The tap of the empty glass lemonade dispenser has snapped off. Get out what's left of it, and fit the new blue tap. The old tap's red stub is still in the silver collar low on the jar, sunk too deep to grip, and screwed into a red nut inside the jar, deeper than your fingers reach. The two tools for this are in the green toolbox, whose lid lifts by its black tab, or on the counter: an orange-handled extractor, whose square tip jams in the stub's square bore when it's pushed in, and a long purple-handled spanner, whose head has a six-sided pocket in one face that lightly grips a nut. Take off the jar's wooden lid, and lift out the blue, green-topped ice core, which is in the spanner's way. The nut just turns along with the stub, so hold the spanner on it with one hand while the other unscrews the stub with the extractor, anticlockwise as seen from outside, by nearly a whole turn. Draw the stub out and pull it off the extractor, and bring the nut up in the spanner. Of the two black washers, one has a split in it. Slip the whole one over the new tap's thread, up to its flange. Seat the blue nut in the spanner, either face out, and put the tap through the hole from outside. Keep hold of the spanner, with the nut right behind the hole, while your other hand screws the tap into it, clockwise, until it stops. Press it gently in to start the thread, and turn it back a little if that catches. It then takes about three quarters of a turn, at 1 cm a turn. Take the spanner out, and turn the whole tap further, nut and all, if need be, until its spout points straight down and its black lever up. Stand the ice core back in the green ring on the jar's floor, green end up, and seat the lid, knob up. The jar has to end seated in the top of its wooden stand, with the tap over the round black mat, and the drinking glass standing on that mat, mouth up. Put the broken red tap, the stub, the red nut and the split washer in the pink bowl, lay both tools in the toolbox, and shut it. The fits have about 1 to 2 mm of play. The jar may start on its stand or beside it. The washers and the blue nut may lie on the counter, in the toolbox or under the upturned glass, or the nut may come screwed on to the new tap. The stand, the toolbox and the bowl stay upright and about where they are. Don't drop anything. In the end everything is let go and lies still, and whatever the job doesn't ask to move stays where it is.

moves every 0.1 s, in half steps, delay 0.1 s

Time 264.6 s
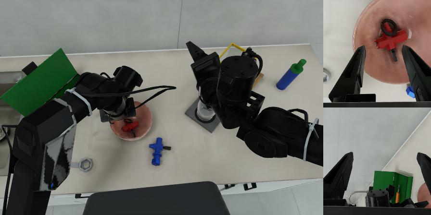C562 R519600337472525593537592487077 L466656324493597524596500527046

L411468451502450504500
L397480448502444504500
L394494444502442504496
L394502444502442504500
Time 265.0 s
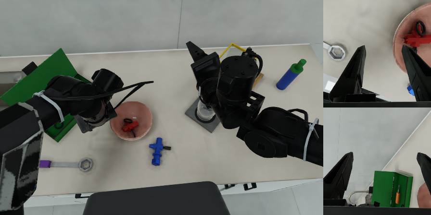C562 R519600337472525593537592487077 L449651314483596522579501561045

L396512444502442506500
L396516444502440506500
L400526445500442504500
L398530444502442504500
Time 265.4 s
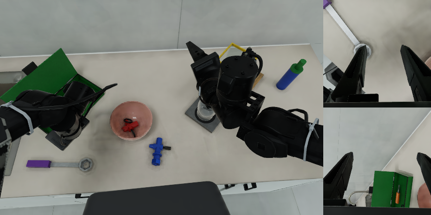C562 R519600337472525593537592487077 L432654305473595515552501585043

L402540445502444504500
L406548447502446504500
L415562452500450504500
L423574454500454502500
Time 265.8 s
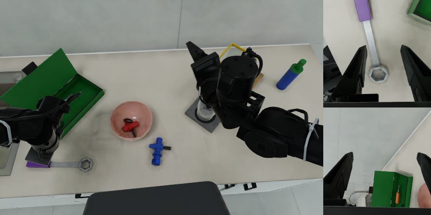C562 R519600337472525593537592487077 L412663295467594505512499599043

L456550471498474502500
L481524483496492500500
L498504498
hold
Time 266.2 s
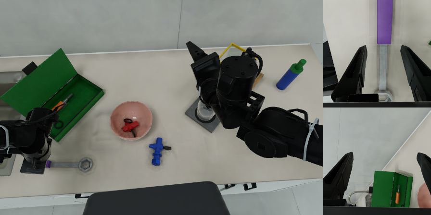C562 R519600337472525593537592487077 L406669291466594501501500600043

hold
hold
L496520500
L492540499502502500500
L488554495
